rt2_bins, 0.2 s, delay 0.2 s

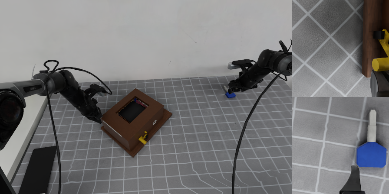R 515 -355 55, 28 6 -96, 20 -98 0, 53. L 371 239 55, -5 -31 -95, -66 -70 27, 0. Camera 11 38 597, 66 2 -75, 0 -100 -3

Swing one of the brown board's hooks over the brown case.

0 128 128 128 128 128 128 118 131 126 130 128 128 128 255
